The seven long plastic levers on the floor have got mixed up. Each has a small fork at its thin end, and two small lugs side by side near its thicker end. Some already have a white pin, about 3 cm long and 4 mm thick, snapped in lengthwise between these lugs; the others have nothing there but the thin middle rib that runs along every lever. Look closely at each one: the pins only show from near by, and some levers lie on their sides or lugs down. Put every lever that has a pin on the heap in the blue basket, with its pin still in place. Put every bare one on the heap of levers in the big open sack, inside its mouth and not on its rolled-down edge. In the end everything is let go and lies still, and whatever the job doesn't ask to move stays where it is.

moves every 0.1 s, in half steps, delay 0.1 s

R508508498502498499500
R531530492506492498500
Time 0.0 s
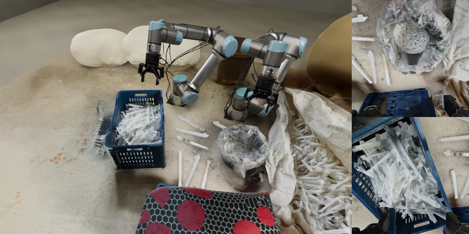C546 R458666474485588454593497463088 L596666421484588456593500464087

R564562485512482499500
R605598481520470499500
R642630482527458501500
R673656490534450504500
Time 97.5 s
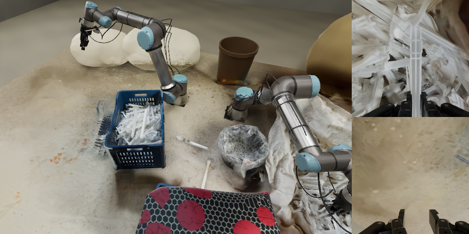C546 R318671595454587484548510413042 L672727322514599497404514522015

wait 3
L499510502
L499524502
L499536502
L499544502
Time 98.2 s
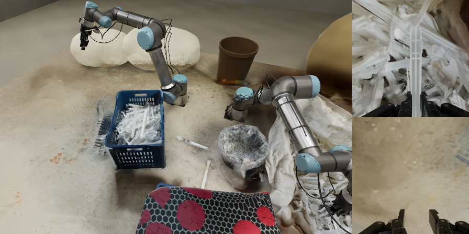C546 R318671595454587484548510413042 L673729322514599497404515522015

L498548501
L498548501
L498542501
L499536502
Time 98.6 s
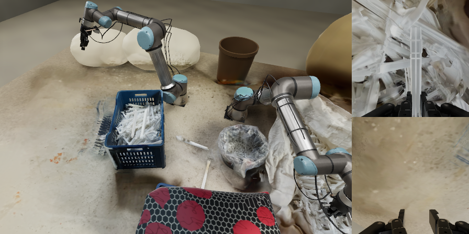C546 R318671595454587484548510413042 L673733321514599497404515523015

L499530502
L499526502
L499524502
L498524501
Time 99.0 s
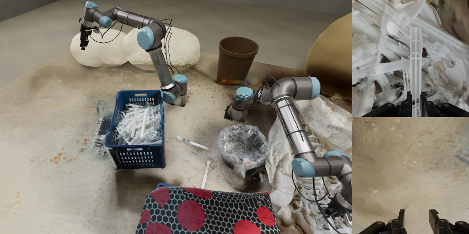C546 R318671595454587484548510413042 L673737322514599497404515523015

L498518501500500500515
L498514501500500500515
L501510502500500500515
L501506502500500500515
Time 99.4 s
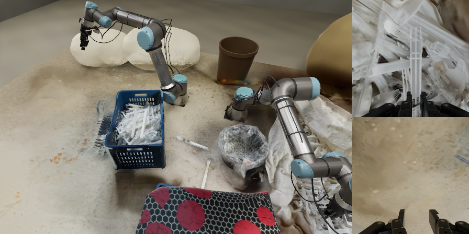C546 R318671595454587484548510413042 L672739321514599497404515523018

L501504502500500500508
hold
hold
hold
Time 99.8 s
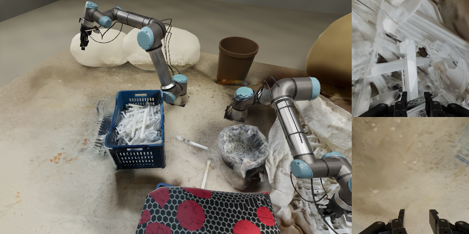C546 R318671595454587484548510413042 L672740322514599497404515523030

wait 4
L500486500
L500474500
L500462500500500500511
L499452498500500500511
L499448498500500500511
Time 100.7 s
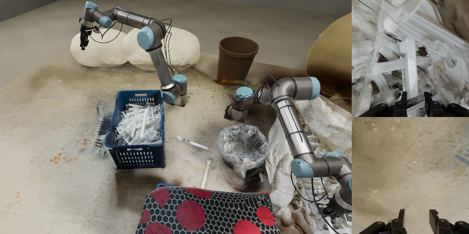C546 R318671595454587484548510413042 L672738322514599497404514523030

L499446498500500500511
L499450498
L499462498
L499474498
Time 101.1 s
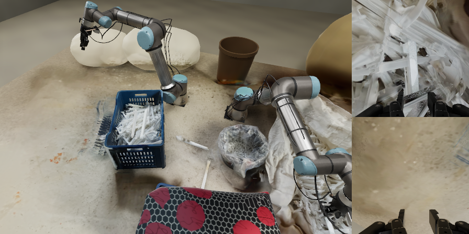C546 R318671595454587484548510413042 L672732322514599497404514523041

L499484498
L499490498
L499494498
hold
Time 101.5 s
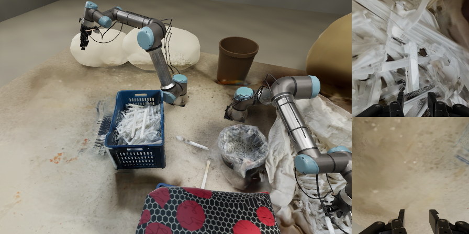C546 R318671595454587484548510413042 L672730322514599497404514523041

hold
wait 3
L484494508
L442472530501504502500
L383444566502508506500
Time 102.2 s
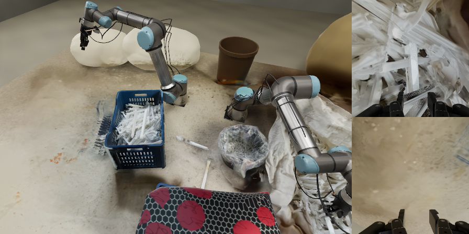C546 R318671595454587484548510413042 L672729322514599497404515523041

L324420610502512508500
L280404656503516512500
L320422635503514510500
L315426662504514509500
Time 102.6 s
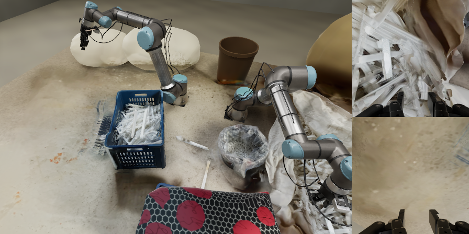C546 R318671595454587484548510413042 L654720332511599497404512527041

L328438675504514509500
L340448680506514509500
L373462655506512509500
L414478613503508505500
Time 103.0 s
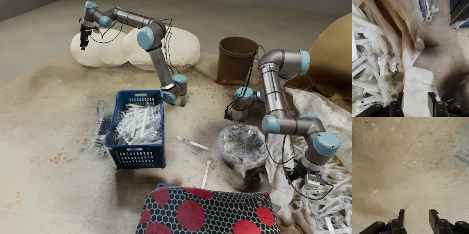C546 R318671595454587484548510413042 L632712352507600498406508533041

L450490571503504503500
L475496538
L489500520
L494502510
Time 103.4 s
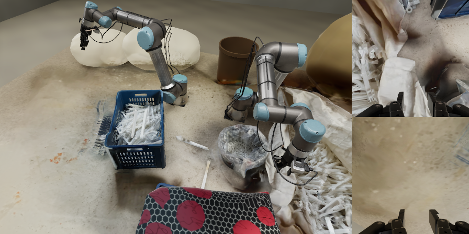C546 R318671595454587484548510413042 L624710362505600498407506535041

L497502505
hold
hold
hold
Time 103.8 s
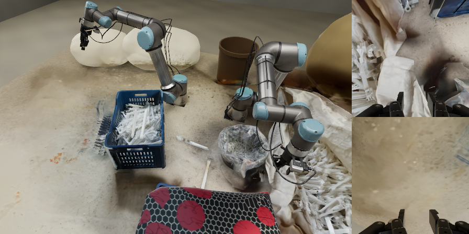C546 R318671595454587484548510413042 L624710363505600499407505535041

L478512495
L412544488501498502500
L318588485499498504500
L218638497500496506500
L252622500499496504500
L311592506
